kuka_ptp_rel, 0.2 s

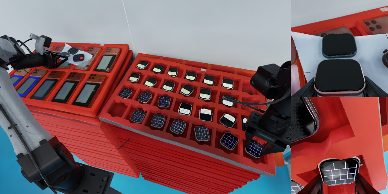R joints 25 109 56 -51 -14 48, 209 -165 -10, -29 12 -95, -40 -91 1, 38. L joints 51 137 100 -20 56 52, 445 638 62, 83 -29 -47, -32 -95 1, 51. Camera -19 30 465, 57 27 -77, 27 -95 -14

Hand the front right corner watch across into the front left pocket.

R: GRIP(47.7)
L: PTP_REL {A1 0.13, A2 -0.61, A3 0.33, A4 -1.17, A5 0.23, A6 0.27}
L: GRIP(60.2)
